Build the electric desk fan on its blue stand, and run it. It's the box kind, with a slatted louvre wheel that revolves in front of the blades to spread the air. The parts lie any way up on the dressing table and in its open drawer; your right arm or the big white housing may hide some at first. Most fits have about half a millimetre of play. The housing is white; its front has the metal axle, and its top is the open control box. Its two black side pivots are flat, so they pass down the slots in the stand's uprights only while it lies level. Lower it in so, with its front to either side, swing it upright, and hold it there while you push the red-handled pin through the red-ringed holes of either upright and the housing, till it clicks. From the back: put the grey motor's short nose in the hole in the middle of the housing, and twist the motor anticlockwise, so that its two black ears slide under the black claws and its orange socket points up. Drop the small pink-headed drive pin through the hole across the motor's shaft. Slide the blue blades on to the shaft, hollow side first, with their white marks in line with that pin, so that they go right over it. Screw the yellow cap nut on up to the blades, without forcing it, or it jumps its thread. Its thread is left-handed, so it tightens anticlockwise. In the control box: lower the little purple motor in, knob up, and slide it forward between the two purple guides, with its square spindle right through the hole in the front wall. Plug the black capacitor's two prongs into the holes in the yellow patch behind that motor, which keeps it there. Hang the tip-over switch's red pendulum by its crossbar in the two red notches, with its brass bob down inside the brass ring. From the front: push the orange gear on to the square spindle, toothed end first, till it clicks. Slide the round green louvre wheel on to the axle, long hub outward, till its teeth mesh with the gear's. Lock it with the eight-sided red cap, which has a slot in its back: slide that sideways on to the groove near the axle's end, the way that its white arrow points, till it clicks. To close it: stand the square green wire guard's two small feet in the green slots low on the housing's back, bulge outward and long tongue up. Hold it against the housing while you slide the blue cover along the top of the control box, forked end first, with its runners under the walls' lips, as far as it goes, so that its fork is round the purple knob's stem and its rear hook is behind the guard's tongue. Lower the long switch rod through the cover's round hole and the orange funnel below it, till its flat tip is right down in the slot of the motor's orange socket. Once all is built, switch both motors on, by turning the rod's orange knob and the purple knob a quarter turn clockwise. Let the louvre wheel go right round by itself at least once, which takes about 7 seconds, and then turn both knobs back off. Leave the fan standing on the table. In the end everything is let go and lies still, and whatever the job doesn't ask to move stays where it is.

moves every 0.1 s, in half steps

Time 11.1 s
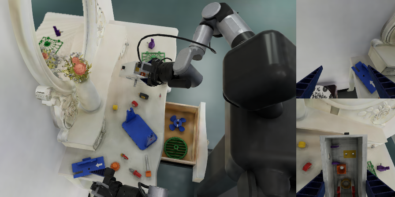C560 R487740421430557543519457588065e565678443 L435735291409529528529499596103e562729261

R507498467520472513490
R507500467520472513490
R505498465520472513490
R507498467520472513490
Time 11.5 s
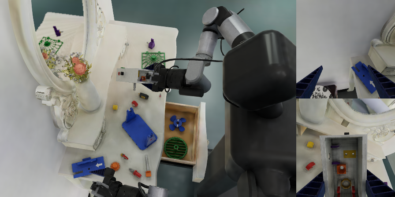C560 R487739414416542534506445583065e568682443 L435735291409529528529499596103e562729261

R507496467518472513490e531516501
R507498467518472513490e531514501
R507496468519472515490
R507496468519472515490
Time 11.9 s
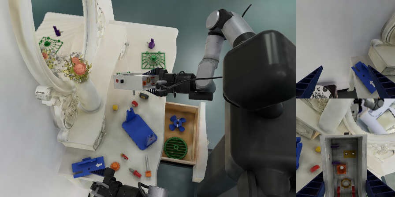C560 R489738406406528519496434575065e574684443 L435735291409529528529499596103e562729261

R505494471521472515490
R505490471519472515490
R508488472519472515490
R508488472519472517490
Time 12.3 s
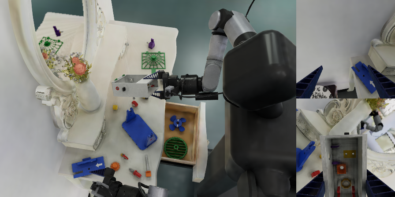C560 R490735399401515501489423563065e577683444 L435735291409529528529499596103e562729261

R510486472519472517490
R512482474517472518490
R514480475517470518490
R517480477519470515490
